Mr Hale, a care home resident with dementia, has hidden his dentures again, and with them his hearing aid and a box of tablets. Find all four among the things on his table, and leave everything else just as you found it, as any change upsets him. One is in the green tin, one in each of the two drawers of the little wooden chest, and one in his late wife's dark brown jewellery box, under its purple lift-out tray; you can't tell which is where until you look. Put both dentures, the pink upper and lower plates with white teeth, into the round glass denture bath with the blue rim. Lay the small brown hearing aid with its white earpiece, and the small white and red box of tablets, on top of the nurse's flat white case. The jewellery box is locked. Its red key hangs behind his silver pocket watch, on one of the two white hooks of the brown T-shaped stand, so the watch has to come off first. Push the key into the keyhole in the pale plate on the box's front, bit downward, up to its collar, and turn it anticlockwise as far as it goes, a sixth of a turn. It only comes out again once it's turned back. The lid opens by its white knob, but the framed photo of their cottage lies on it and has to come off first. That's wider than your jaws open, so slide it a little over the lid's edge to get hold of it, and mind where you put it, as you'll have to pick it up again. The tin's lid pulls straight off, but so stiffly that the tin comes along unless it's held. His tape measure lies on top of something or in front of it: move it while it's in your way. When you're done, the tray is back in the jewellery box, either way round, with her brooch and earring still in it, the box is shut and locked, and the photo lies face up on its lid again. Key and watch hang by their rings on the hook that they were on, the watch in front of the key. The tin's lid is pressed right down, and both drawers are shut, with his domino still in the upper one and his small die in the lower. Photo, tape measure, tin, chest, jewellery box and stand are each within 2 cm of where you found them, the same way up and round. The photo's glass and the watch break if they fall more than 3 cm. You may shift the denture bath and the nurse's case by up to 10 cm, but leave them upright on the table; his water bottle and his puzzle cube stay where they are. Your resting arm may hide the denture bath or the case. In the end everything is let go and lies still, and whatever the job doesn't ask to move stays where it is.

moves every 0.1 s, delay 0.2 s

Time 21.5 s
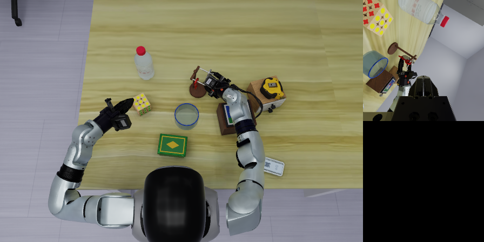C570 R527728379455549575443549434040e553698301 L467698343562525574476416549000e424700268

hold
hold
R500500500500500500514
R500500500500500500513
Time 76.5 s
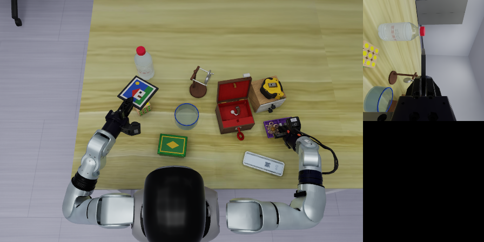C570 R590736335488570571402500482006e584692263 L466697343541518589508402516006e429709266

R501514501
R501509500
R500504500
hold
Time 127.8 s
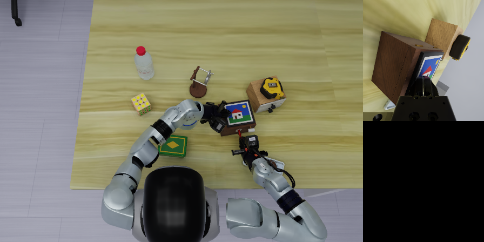C570 R555732324484556582402498483005e584691250 L546724342582554518543421544000e476700303

R502499494 L497509497498500503500
R502494498504501500496 L497510497498500503500
R501493498504501500496 L497510497498501503500
R502494497503500500496 L497510497498501503500
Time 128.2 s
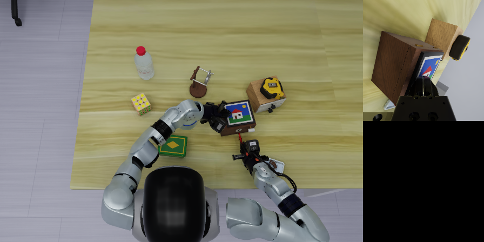C570 R555733320484558580402498483005e584689248 L546724342582554518543421544000e476700303

R501493501503500501496 L497510497498500504500
R500494504503500501496 L497510497498500504500
R500494505503501501496 L497509497498500504500
R500495504 L497509497498501503500
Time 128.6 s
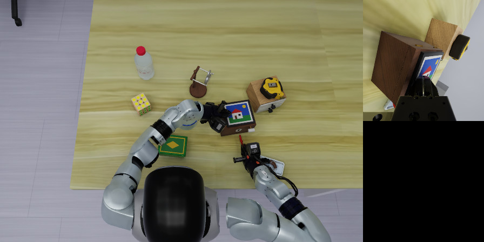C570 R556733318485558580402498482005e584688246 L546724342582554517543421544000e476700303

R500496503 L497509497498500503500
R500497503 L497510497498500504500
R500498502 L497510497498500504500
L497510497498501504500
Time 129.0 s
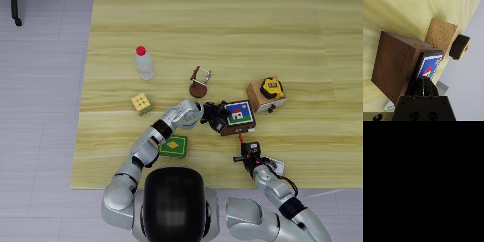C570 R555732319484556581402498482005e584688246 L546724342582554518542421544000e476700303

L497509497498501504500
L497509497498500503500
L497510497498500503500
L497509497498500503500
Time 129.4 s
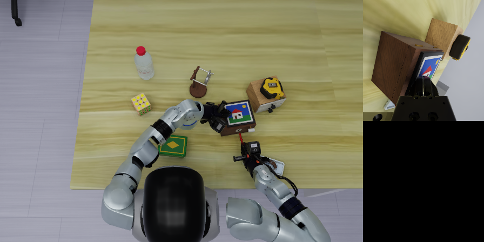C570 R555732319484556582402498483005e584688246 L546724342582554517543421543000e476700303

L497510497498500504500
L497510497498500504500
R501499495 L497501497499500504500
R502497491 L497492497499501503500
R500496490500498500496 L498484497499501503500
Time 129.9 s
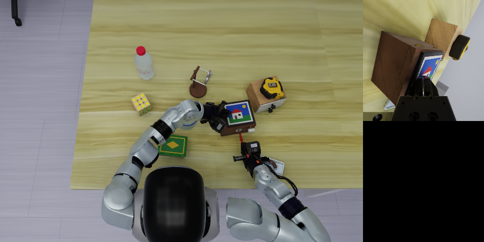C570 R556732319485556582401497483005e584688246 L546724342582555518543421544000e476700303

R497494494501497500496 L499477500
R489493491501492501496 L495478502497498497540
R482491486501487503496 L489486503494496495540
R474484492506480503496 L471492506487491492540
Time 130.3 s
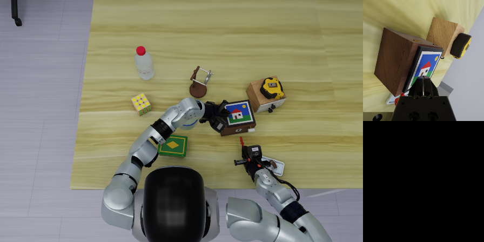C570 R555731315483556581402497482005e584685243 L544721341579559516548424545005e475700303

R468477501512475504496 L458493508481488489540
R467475509517472502496 L440491508475483484537
R470477512518472500496 L431490506472481481523
R474483511517473498496 L424488502473479480508
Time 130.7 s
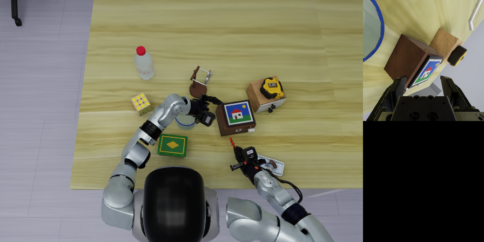C570 R545724315458545579411497455005e584684244 L529721344582556515532434568072e465705301

R477488509516475496496 L423486498475479480500
R480493507514477495496 L422485491477478481500
R481495506513478494497 L422484487478478482500
R482497505512479492496 L426482481480479484500
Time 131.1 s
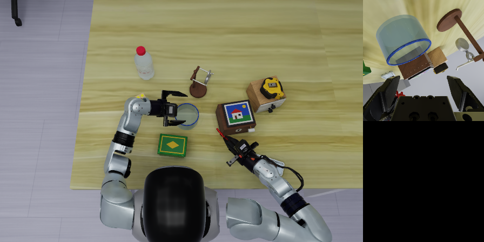C570 R536716321436529571430515430005e584688250 L500721344587545521499460592079e451712292

R482499505512480491496 L430482477482480486500e460495463
R483501505511480489496 L441483473485482490500e461490462
R484503506511480488496 L452483471486485492500
R486505506511481486496 L469484474490489495500
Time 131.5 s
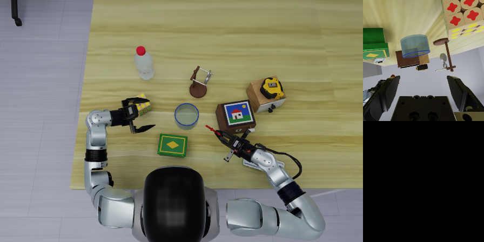C570 R529714324422526557452533419005e584693258 L473718337585541533470487594079e439713280

R487506506511482485496 L475486478492491498500
R488508507510482483497 L484490484495495500500e484487481
R489508508510482482497 L489493489497496500500e486486485
R491509510510483480496 L495496495
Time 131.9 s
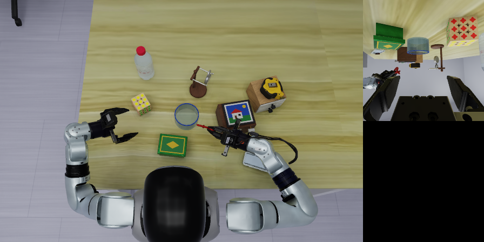C570 R524714326416532543476550417005e582696266 L464714330583542537460498592079e431710272

R493510511511484479496 L499498498
R495510513511485477496 L498499501
R498510514511485476496 L497499501
R501509517512486473496 L497499500e494492497
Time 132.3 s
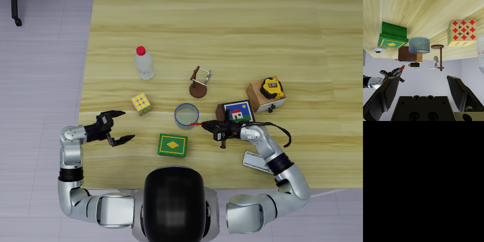C570 R519715330417547530507563422005e579696277 L463713328583542538458501591079e428707269

R504509520512487472497 L497500500e493491496
R508507523513489469496
R511505526514490468497
R515501530515492465496
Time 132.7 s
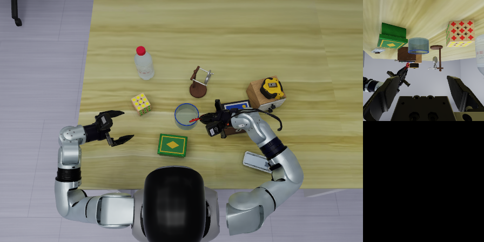C570 R519718336431568524542565436005e575692287 L462713328582543538458500591079e427706268

R518498533516493463496
R522494535517496462496
R525491536518497461496
R524489534518498462497 Le496494499
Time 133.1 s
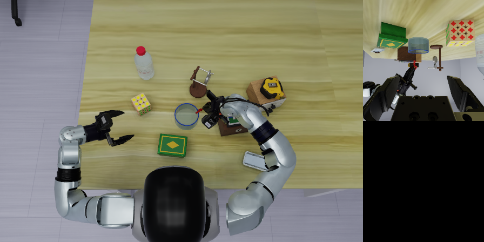C570 R523718347466588533577546455005e568685297 L462713328582542538458500591079e426705268

R523488533518499464496 Le496494499
R517493526515499470496
R513498521512498475496
R507504514509498482497
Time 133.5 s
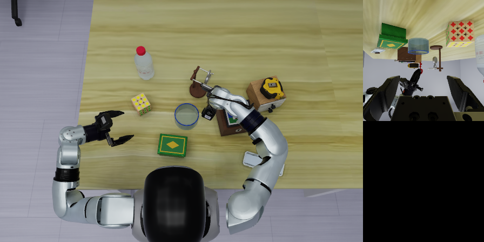C570 R529716355499589546592520465005e561680302 L462713328582543538458500591079e425704267

R503506510507498487497
R500504507505499493496
R500503505503500496497
R497499506
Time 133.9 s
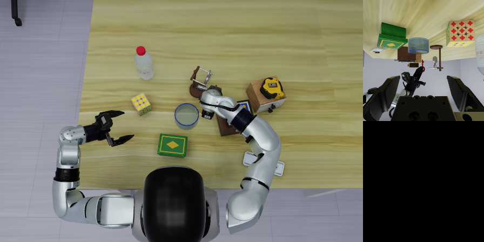C570 R531719359515583553595501470005e557680304 L462713328582542538457500591079e425704267

R493496508
R491494510
R491492511503502500496
R495492509
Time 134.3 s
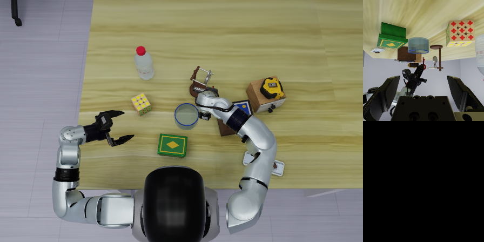C570 R528721360517583553596499471005e554681305 L462713328582542538458500591079e425704267

R499492507
R501491505
R499491504
R499491504
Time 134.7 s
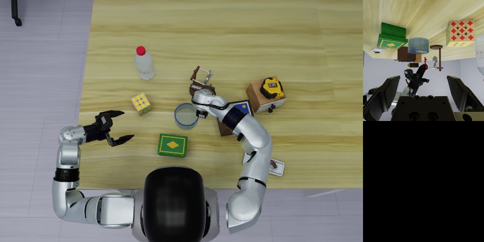C570 R527722361518583553595499470005e552680306 L462713328582542538458500591079e425704267

R500491505
R500494504
R501497502
hold
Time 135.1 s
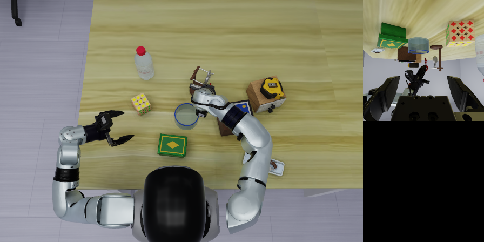C570 R527720362518582554595499470005e552680306 L462713328582542538458500591079e425704267

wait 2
R498499501
R496499502
R494500503
R494501503
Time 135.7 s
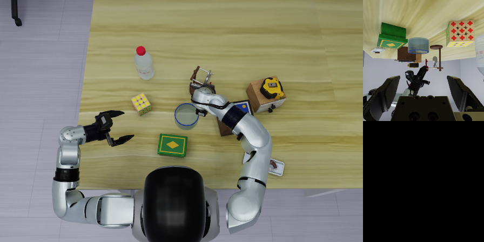C570 R526719362518582555595500470005e551680306 L462713328582542538458500591079e425704267

R494503503
R495503503
R495504503
R495504503
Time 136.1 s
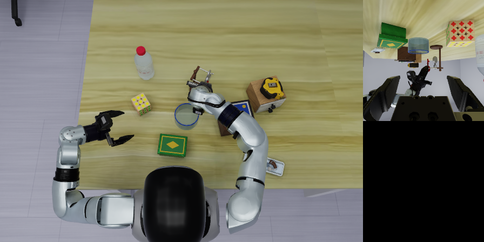C570 R524720363518582555595500469005e548679307 L462713328582542538458500591079e425704267

R497503502
hold
hold
hold
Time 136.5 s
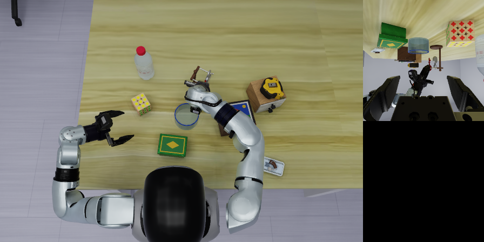C570 R523720364518582555595500469005e546680307 L462713328582542538458500591079e425704267

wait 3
R497500501
R494500503
R493501504
R494501505
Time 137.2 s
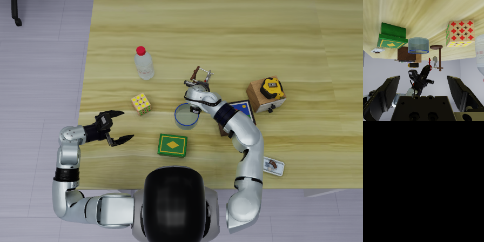C570 R522721365518582555595500470005e545680308 L462713328582542538458500591079e425704267

R495501505
R495500505
R495501504
R496501504
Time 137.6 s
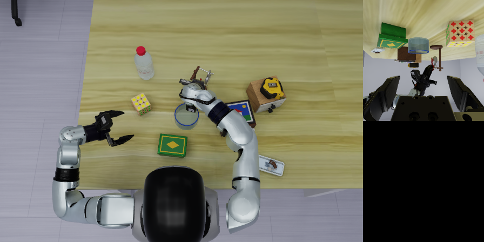C570 R518721366517582555595500470005e540679308 L462713328582542538458500591079e425704267

R498503503
R500504503
R501505502
R502505501
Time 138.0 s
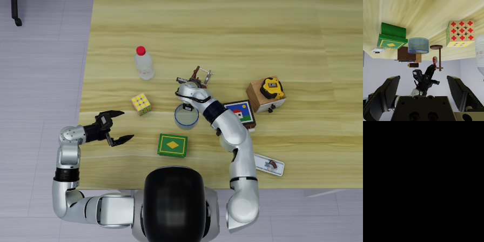C570 R516721367517582555595500470005e537679308 L462713328582542538458500591079e425704267

R502504501
R503503500
R504503500
R504503500
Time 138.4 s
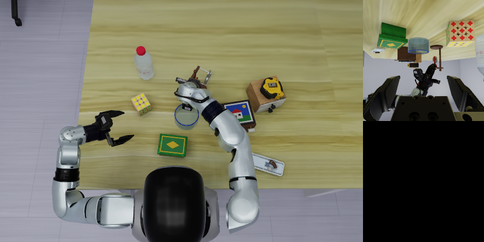C570 R516722368517582555596500471005e536679308 L462713328582542538458500591079e425704267

R505503500
R504503500
R504503499
R503503499
R502503499
R501503499
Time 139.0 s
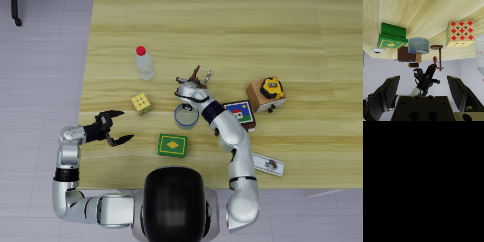C570 R516722368517581556596500470005e536679308 L462713328582542538458500591079e425704267

R501503499
R501502499
R500502499
R500502499
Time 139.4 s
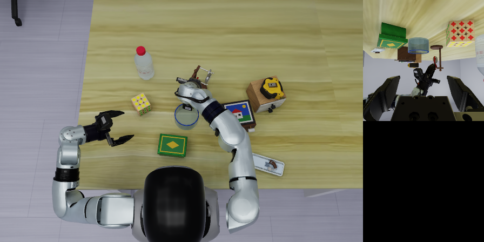C570 R516722368517581556595500470005e536679308 L462713328582542538458500591079e425704267

R500502499499500500514
R500501499499499500513
R499500499499499500510
R497497500
R496489495
R494481489
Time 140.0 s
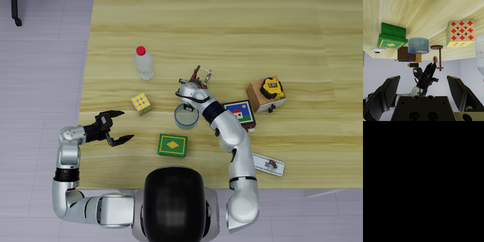C570 R517723368518582554595499470017e537679308 L462713328582542538458500591079e425704267

R492476485
R490475484
R493475490502500504536
R496475497503501506536
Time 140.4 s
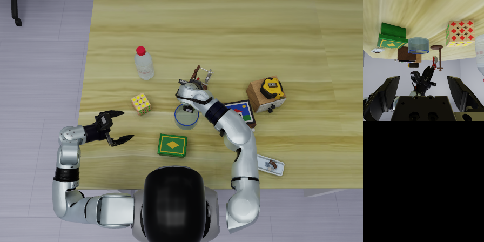C570 R517718364519582554595498470017e540678308 L462713328582542538458500591079e425704267

R498471500502504515522
R498467499501506523505
R493474494496507532500
R487483490493507537500
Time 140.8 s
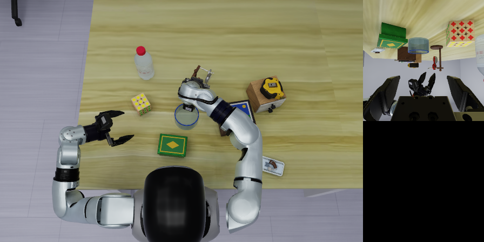C570 R517710363513582556594507467052e545675308 L462713328582542538458500591079e425704267

R485492488490507540500
R485493488490508541500
R488493490490509540500
R490492492490511539500
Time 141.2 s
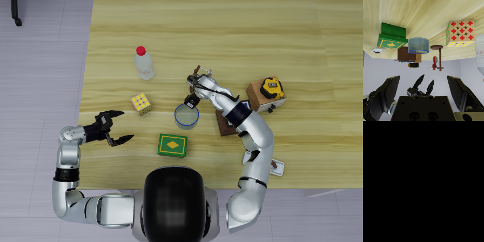C570 R516706360485586550579540455052e553677306 L462713328582542538458500591079e425704267

R494492495490513539500
R497492497490515538500
R504493501490517537500
R508493504490519535500
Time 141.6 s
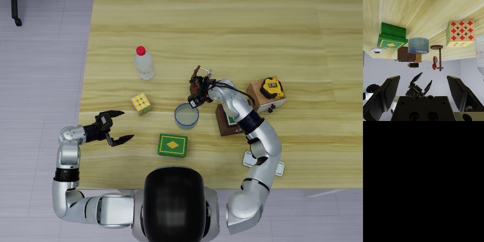C570 R514708357455577544547563438052e560684302 L462713328582542538458500591079e425704267

R515497509491522533500
R519500512491525532500
R525506516491528529500
R529510519492530526500
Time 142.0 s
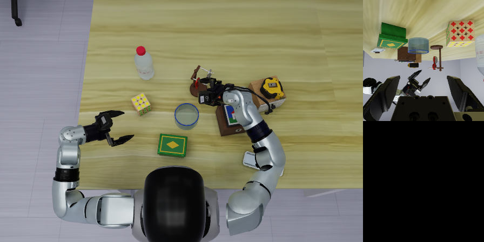C570 R518710358438561549503564423052e565693297 L462713328582542538458500591079e425704267

R529517523493530520500
R528523525494530515500
R520520524497523508500
R513516520499516502500
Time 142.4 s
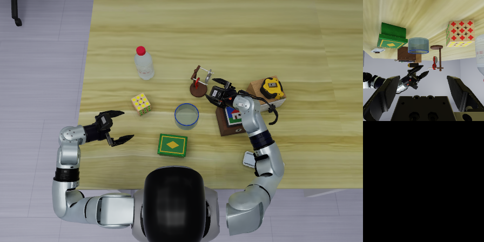C570 R529718365445550567454550426052e566700292 L462713328582542538458500591079e425704267

R507508514501509499500
R503503510502505498500
R500499505502502499500
R499497503
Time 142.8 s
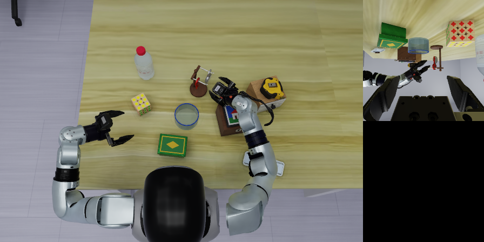C570 R533723370454550573443547433052e563702293 L462713328582542538458500591079e425704267

R498495502
R498495502
R498495501
R498495501
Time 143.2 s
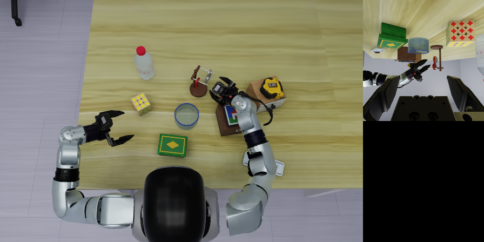C570 R533724371456551574442547433052e562702293 L462713328582542538458500591079e425704267

R497495501
R499497501
R499497501
R499498500
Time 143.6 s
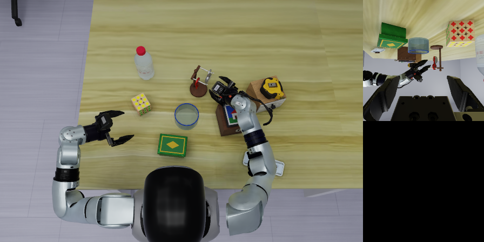C570 R533724371456550575442548434052e562702294 L462713328582542538458500591079e425704267

hold
hold
hold
hold
